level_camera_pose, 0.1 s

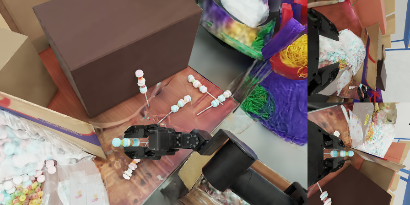R -50 745 255, -81 56 16, -2 -30 95, 26. L -492 587 -63, 3 58 82, 100 0 -4, 82. Camera 853, 4 88 47, 100 -4 0
R487686314419556516498470595026 L377647234503558582600500496082

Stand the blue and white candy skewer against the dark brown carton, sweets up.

R485683319415546527513469594024
